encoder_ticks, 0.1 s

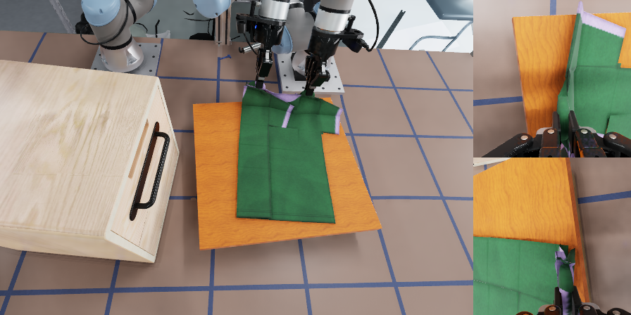R joints 151 -77 110 -131 -116 152, 253 126 175, 43 -9 -90, -90 0 -44, 12. L joints -73 -40 -151 -62 83 -75, 270 280 169, 31 -2 -95, 95 3 31, 11. Camera 809 14 713, -48 6 -87, 2 100 6
3770,1169,3299,558,731,3772,12,1217,1592,332,1344,2989,1191,11

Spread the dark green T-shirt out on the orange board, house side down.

3764,1187,3308,527,722,3764,0,1217,1592,332,1344,2989,1191,0
